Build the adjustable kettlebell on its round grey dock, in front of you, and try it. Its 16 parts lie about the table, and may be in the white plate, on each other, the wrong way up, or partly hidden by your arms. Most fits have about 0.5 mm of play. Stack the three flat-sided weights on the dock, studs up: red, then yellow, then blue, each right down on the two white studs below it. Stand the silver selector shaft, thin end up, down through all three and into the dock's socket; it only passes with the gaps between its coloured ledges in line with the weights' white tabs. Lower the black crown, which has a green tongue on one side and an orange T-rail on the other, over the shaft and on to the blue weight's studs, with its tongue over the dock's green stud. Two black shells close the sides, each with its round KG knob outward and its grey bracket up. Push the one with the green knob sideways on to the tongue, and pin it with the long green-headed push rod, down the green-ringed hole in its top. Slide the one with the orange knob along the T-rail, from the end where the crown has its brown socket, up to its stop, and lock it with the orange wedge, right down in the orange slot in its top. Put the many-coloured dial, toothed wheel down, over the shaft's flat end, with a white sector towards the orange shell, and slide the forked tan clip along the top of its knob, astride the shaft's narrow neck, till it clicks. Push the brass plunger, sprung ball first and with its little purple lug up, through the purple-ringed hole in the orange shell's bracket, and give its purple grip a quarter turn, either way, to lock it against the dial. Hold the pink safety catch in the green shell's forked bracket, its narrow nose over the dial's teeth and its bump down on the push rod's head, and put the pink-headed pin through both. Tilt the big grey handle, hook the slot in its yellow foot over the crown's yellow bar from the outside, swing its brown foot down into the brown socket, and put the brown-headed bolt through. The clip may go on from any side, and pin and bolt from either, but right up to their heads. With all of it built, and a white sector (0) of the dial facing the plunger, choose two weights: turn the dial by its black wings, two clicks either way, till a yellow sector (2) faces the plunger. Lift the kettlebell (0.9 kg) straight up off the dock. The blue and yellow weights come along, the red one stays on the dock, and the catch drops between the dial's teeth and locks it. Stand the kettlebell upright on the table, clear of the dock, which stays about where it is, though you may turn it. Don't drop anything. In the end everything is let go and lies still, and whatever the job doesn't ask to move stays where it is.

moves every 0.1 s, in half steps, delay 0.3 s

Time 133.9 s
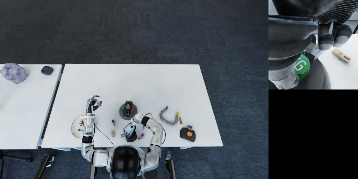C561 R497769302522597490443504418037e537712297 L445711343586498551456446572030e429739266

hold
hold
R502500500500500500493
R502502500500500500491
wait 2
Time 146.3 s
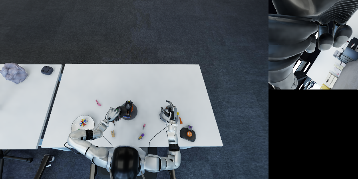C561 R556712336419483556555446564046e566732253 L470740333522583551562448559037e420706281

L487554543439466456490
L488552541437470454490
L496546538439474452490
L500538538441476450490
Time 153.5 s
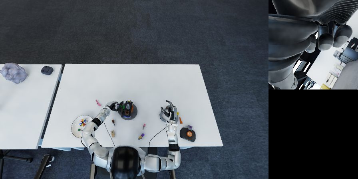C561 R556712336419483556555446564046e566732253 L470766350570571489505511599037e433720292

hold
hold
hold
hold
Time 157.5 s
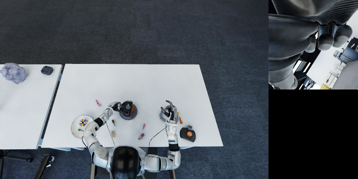C561 R556712336419483556555446564047e566732253 L476766350569572490505510599040e435721293

hold
hold
L496502498500500500510
L496502498500500500510
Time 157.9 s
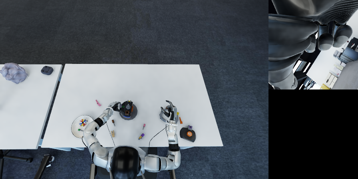C561 R556712336419483556555446564047e566732253 L476766350569572490505510599037e435721293

L486502499
L476502499
L478502499
L476504501
L474504502
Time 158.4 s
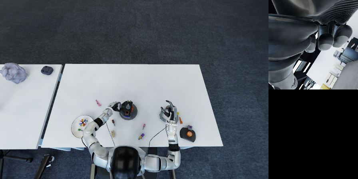C561 R556712336419483556555446564047e566732253 L475766349569571489506509599040e434721293

L472504502
L474502502
L474502504
L472502504
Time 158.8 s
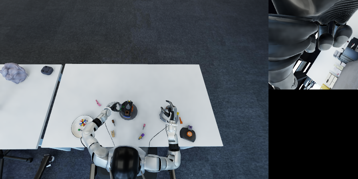C561 R556712336419483556555446564047e566732253 L472766349569571489506510599040e433720292

L476502503
L484502501
L488504501
L490504501
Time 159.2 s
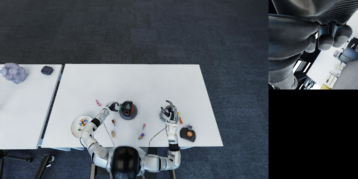C561 R556712336419483556555446564047e566732253 L470765349570571489506510599040e432720291

L490502501
L490502501
L492502500
L494502500
L496502500
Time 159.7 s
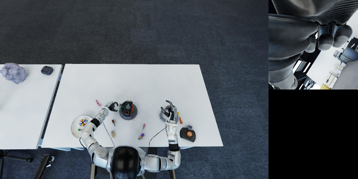C561 R556712336419483556555446564047e566732253 L469765349570571489506510599040e432720291

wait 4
L479500485500498502500
L460498470500498506500
L437494450503500512494
L430490436505504516494
L415490425508510528491
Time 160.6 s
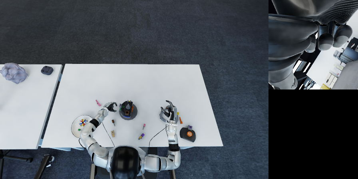C561 R556712336419483556555446564047e566732253 L465766348568572490503511599040e429719289

L413492421510516533492
L413496419513520541490
L411500417513522547493
L411506413511524551494
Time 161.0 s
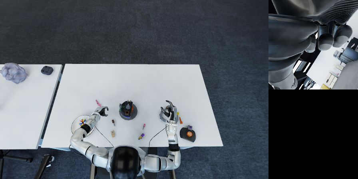C561 R556712336419483556555446564047e566732253 L447764338557582493501507600033e420712279

L410512409507522556500
L416522407503520552500
L420528407499518550500
L427534416495514542500
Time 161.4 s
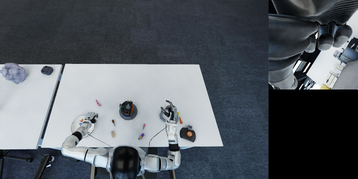C561 R556712336419483556555446564047e566732253 L429763323529596496511501599021e414702268

L435536426492510537500
L445538451493504520500
L448536471495502510500
L463526484496500504500
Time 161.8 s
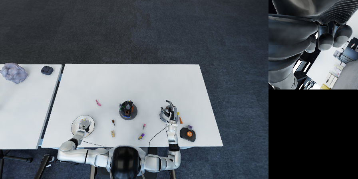C561 R556712336419483556555446564047e566732253 L416767309501600495520504598021e414697263

L479516483
L491510483
L495510482494498500500
L495510482494498500500
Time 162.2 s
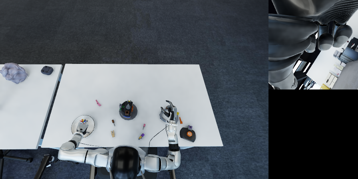C561 R556712336419483556555446564047e566732253 L409771306494600495522506597021e414699263

L495510484
L495506488
L498504492
L500502494
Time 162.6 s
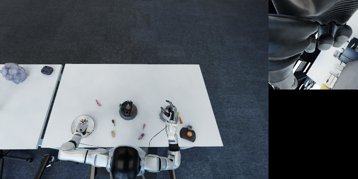C561 R556712336419483556555446564047e566732253 L409772305494600495521507597020e414699263

hold
hold
hold
hold
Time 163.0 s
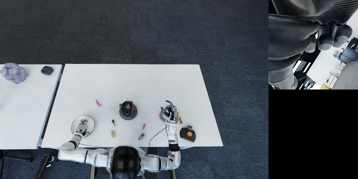C561 R556712336419483556555446564047e566732253 L409773304494600493521508597020e414700263

L490508503
L482516503
L476522503500500502492
L480522503500500502492
L486514503500500500488
L492506500500500500491
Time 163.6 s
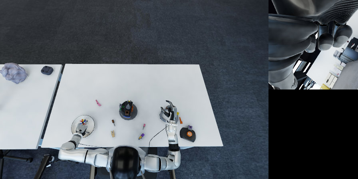C561 R556712336419483556555446564047e566732253 L407774304494600493521508597018e413701263

hold
hold
hold
L502492500
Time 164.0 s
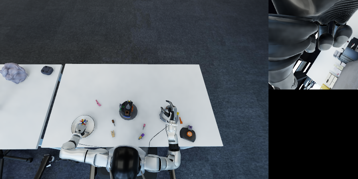C561 R556712336419483556555446564047e566732253 L405776305494600493521508597006e413703264

L502482500
L504466500
L504454504
L506466506
L508484507
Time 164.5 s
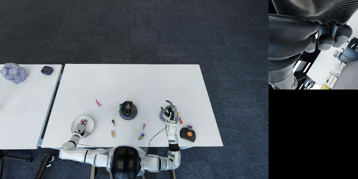C561 R556712336419483556555446564047e566732253 L405775304493599493521509597006e413702263

L506494508
L502494508
L502494508
L500494508
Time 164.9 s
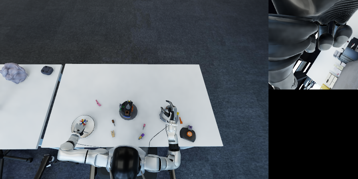C561 R556712336419483556555446564047e566732253 L405770304493599492521509597006e414698262

L500494506
L500496504
hold
hold
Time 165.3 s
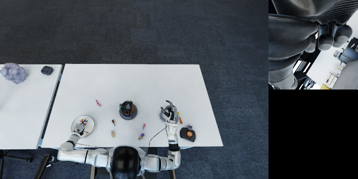C561 R556712336419483556555446564047e566732253 L405770304494600493521509597006e414698262

hold
R474510494498498496500 L514486501502504496499
R445520487498496492500 L530470502502508492499
R404536476495488486493 L572464504504518472499
R380546469493482484493 L609466505505526454499
R365550458493472486489 L638462504510528437499
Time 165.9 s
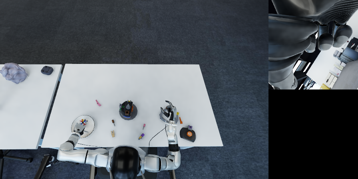C561 R554712335419484556555446564047e566733253 L406768305494600494522507597006e414696262

R361550452493464490491 L646454503514526429499
R362552440496452496487 L650448499517522421499
R363554430496442500490 L648444499519520419499
R369556418498432506500 L648442499521514417499
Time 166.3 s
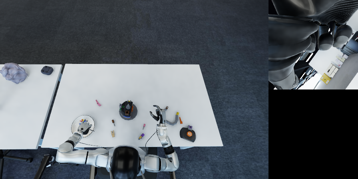C561 R534720330411492546542445572037e564735250 L423761305520598497536495593006e415693260

R374558412499426510500 L644440497521508417499
R393554416497428510500 L642440499519502417499
R407548422496434508500 L640444497515500419499
R422528441498458506500 L624454500512496429499
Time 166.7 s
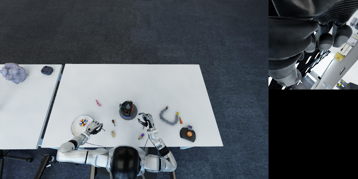C561 R511728319401492513516446583025e561738250 L448752306563578505537466586006e414696262

R431514458498478504500 L610460501508494441499
R456502477498492502500 L584470505503494458499e515580515
R477500487 L566478506502494470499e517570509
R490500493 L536484506501496484499
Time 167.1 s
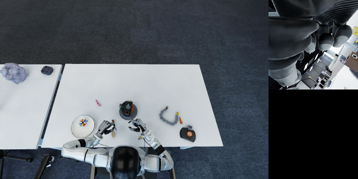C561 R496735308403487481491447584025e557742252 L471743306591540510515445582006e414707267

R492500493 L520486503504500492499
R492500493 L506492498
R492498493 L508492496
R494500494 L508492496
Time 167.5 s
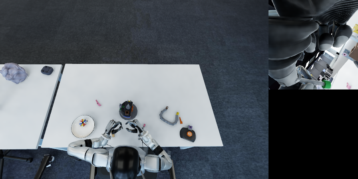C561 R492736306403488480489447584025e556743252 L481741307596525514504442581006e417718269

R498500496 L506492496
L506494498
L504496498
hold
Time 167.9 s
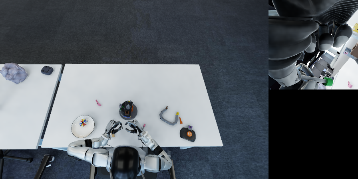C561 R491735305403487479489448584025e555743252 L482740307596525514503442581006e417718269

hold
hold
hold
R490498499502500498500
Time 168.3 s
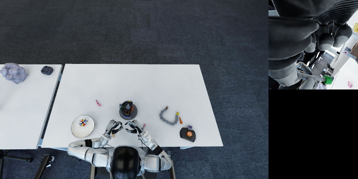C561 R491735305403486479489448585025e555743252 L482740307596524513503442581006e417718269

R480496497
R482496499
R484496499502502496500
R484496499
R482494499504500496500
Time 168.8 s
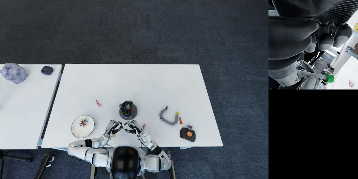C561 R489735305403487479489447584025e554744252 L482740307596524513503442581006e417718269

R488496499
R488494499502500498487
R484494499502500498487
R484494501
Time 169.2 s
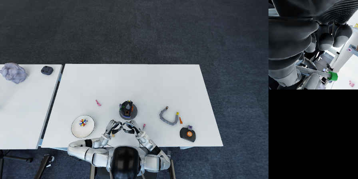C561 R487734305403489479488447584025e553745253 L482740307596524513503442581006e417718269

R490498501502500498493
R496498500500500498492
hold
hold
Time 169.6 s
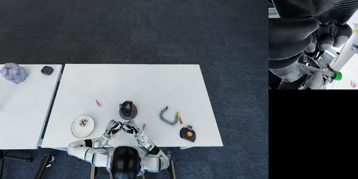C561 R485734304403490479488446584008e552745253 L482740307596523514503442581006e417718269

hold
hold
hold
hold
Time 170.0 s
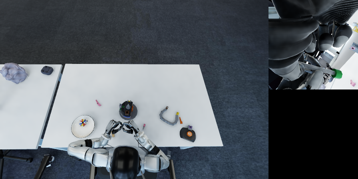C561 R484734304403490479487447584005e552745253 L482739307596523514502442581006e417718269

hold
L500500500498500500514
L500500500498500500506
hold
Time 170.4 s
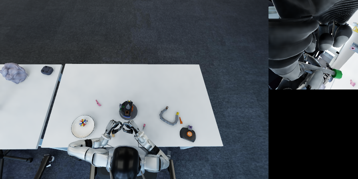C561 R484734304403490479487447584005e552745253 L482739307596523514502442581005e417718269

hold
hold
hold
hold
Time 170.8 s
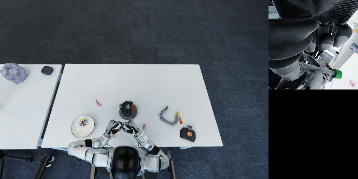C561 R484734305403491479487447584005e552745254 L482740307596523514503442582007e417718269

L496500500500500500515
L492500498500500500515
L484498499502498500507
L476498499
L468498500
L468496498
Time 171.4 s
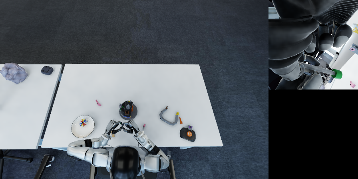C561 R485733305402491480488446584005e552745254 L482739306596523512504443582015e416717269

L472496500
L478496499
L478498501
L478498501
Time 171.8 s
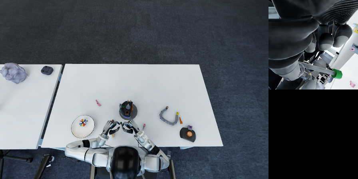C561 R485734305403491480488446584005e552745254 L477739306596523513503443582015e415714267

L478498501
L480498499
L480498501
L486500501
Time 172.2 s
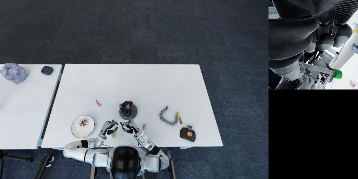C561 R485734305403491480488446584005e552745254 L474738305596523513503443582015e414711266

L492502502
L494502502
L494502502
L494502502
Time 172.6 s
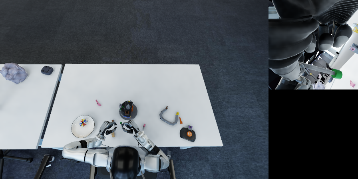C561 R485734305403491479488446584005e552745254 L472737305597523513502443582015e414710265

L494502502
L496502502
hold
hold
hold
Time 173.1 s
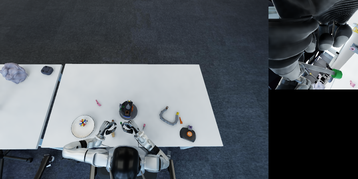C561 R485734305403491480488447584005e552745254 L472737305596523514502442582015e414709265

R499488510490498503499 L508486496488502493500
R499474520478496505499 L515470489475502484500
R514452537461492518499 L522456493458508467507
R529438544452488529499 L524452501449510453507
R549438547452480539499 L519460515444514441506
R563442544459476545499 L513466521442514437500
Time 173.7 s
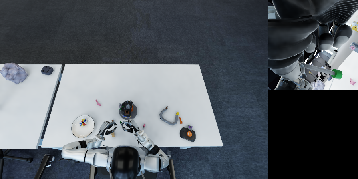C561 R485731307403487478487453587005e552745256 L473735304597520511501449586017e414708265

R564458538469474544499 L508476530446516433505
R562472534476474540499 L504482534448514433500
R550484527486478531499 L502488536452516431500
R541488522491482525499 L498492538454516431500
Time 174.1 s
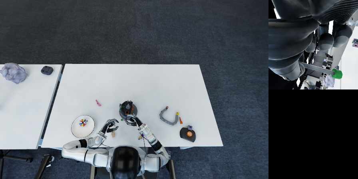C561 R492722314412460474484475595005e552744260 L476729307599490500497479598022e414708267

R525492513497490514499 L498496540456516431500
R515492509500496506499 L498498540458516430500
R506492504 L500500540462518428500
R504492504 L502500540464520428500
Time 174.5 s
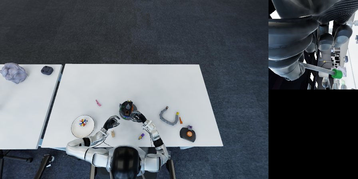C561 R499720318424443468475480595005e552743263 L477728312587451499506508599024e416716270

R504494504 L502500540468520430500
R504494504 L504498540470522432500e534554504
R502496504 L506498530476520441500e532550496
L503498522483518451500
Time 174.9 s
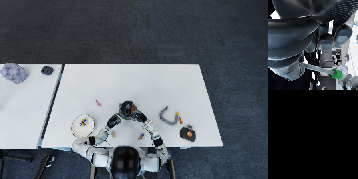C561 R500720318426442467474480595005e552743263 L478729318559419506526525593024e421725274

L517500509492512468500
L530508498495506480500
L524504497500502492500e523528489
L510502497e511518487
